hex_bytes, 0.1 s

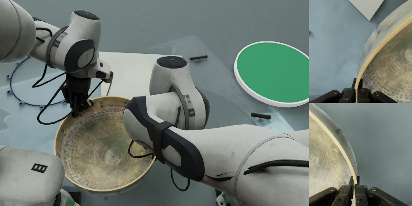R 10 776 344, -8 98 -21, 94 1 -34, 5. L -262 774 497, -24 93 -28, 79 2 -61, 5. Camera 923, 1 82 57, 100 -1 0

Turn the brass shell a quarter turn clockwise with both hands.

7B27F080E8217FA8C0FEC8957E47C984B8008C0FFF
